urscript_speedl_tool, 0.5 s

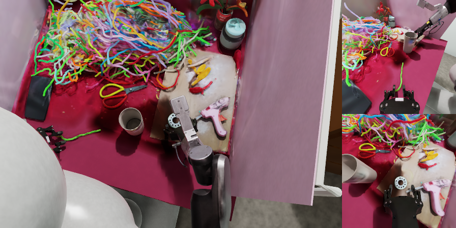R 27 896 203, -21 78 59, 94 0 34, 69. L -362 903 158, 68 67 31, 42 -1 -91, 26. Camera 934, 0 97 26, 100 0 0

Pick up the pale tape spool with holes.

speedl(in_tool([0.006, -0.005, 0.025, 0.00, 0.00, 0.00]), a=5) # right
rq_move(0) # right
speedl(in_tool([0.000, 0.000, 0.000, 0.00, 0.00, 0.00]), a=5) # left
rq_move(163) # left
